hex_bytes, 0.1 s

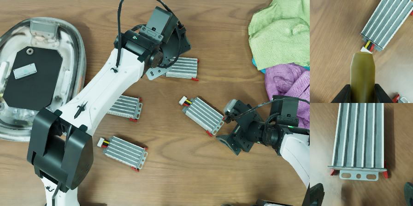R 219 869 233, -53 77 35, 59 4 81, 83. L 8 758 397, 13 90 42, 48 31 -82, 23. Camera 906, 1 94 33, 100 -1 0

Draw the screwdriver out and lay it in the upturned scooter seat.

80080080080080080011C78F7BC7EB7EB7C97DBCF6
